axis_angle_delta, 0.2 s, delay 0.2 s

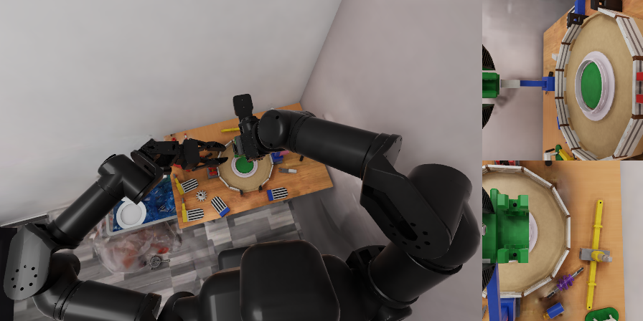R 432 -2 200, 25 2 -97, 7 -100 0, 44. L 430 81 189, 6 -86 -50, 100 7 0, 30. Camera 163 52 908, 31 -4 -95, -15 -99 -1

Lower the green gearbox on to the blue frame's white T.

right position: 0.1 0.0 -0.4; rotation: 0.44 -0.90 0.05 0.4; gripper: 0.0
left position: 0.0 0.0 0.0; rotation: 0.84 0.13 0.52 0.1; gripper: 3.1
